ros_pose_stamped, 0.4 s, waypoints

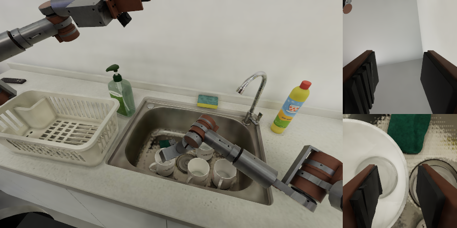R 567 122 -109, 36 30 -88, 65 -76 0, 31. L 555 199 480, -9 -99 11, 97 -6 25, 34. Base. Head 15 42. Camera 148 22 536, 71 19 -68, 25 -97 0
right_pose: {position: {x: 0.5668, y: 0.1218, z: -0.1089}, orientation: {x: -0.911, y: -0.334, z: -0.225, w: 0.082}}
right_gripper: {position: 0.0307}
left_pose: {position: {x: 0.5553, y: 0.1990, z: 0.4801}, orientation: {x: 0.545, y: 0.386, z: -0.481, w: 0.568}}
left_gripper: {position: 0.0342}
base: {forward: 0.0000, left: 0.0000, turn_left: 0.000}
head: {pan: 0.261, tilt: 0.734}

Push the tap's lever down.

right_pose: {position: {x: 0.5677, y: 0.1226, z: -0.0454}, orientation: {x: -0.911, y: -0.333, z: -0.226, w: 0.084}}
right_gripper: {position: 0.0720}
left_pose: {position: {x: 0.5554, y: 0.1988, z: 0.4803}, orientation: {x: 0.545, y: 0.385, z: -0.482, w: 0.568}}
left_gripper: {position: 0.0336}
base: {forward: 0.0000, left: 0.0000, turn_left: 0.001}
head: {pan: 0.260, tilt: 0.732}
